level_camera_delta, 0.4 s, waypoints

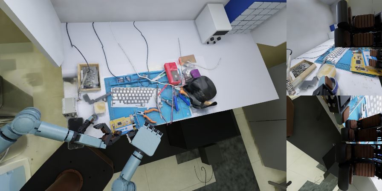R 161 730 5, 5 100 3, -83 6 -55, 0, tips -71 -83 98, -68 -96 101, -39 -86 79, -14 -82 62, 5 -92 53. L -46 680 29, 25 30 92, 96 7 -28, 120, tips -79 56 118, -106 189 105, -82 202 100, -12 83 62, 8 92 53. Camera 750, 21 95 24, 98 -22 0

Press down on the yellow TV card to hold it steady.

R495501499500500501500t500500501i500500500m500500500r500500500l500500500 L497501498499501502502t500500500i500500500m500500500r500500499l500500499
